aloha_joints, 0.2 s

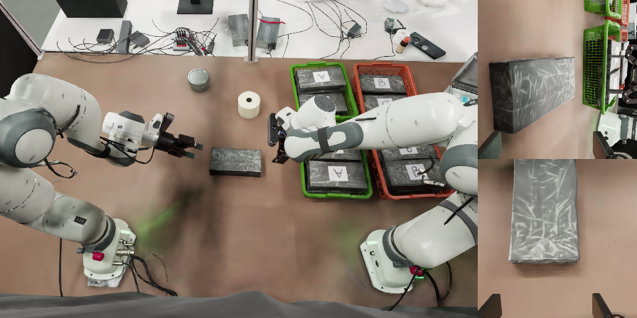R joints 33 9 17 -139 29 162 -67, 347 -99 120, 2 33 -94, 100 -1 2, 88. L joints -15 2 -8 -155 -95 126 63, 325 208 132, -3 -86 -51, -2 -51 86, 88. Camera -171 12 1095, 44 3 -90, 4 -100 -1
[-0.263, 0.042, -0.147, -2.700, -1.660, 2.205, 1.095, 1.00, 0.580, 0.163, 0.292, -2.428, 0.499, 2.819, -1.175, 1.00]

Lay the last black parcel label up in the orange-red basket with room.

[-0.281, 0.112, -0.163, -2.663, -1.735, 2.231, 1.154, 1.00, 0.578, 0.231, 0.311, -2.425, 0.537, 2.879, -1.211, 1.00]
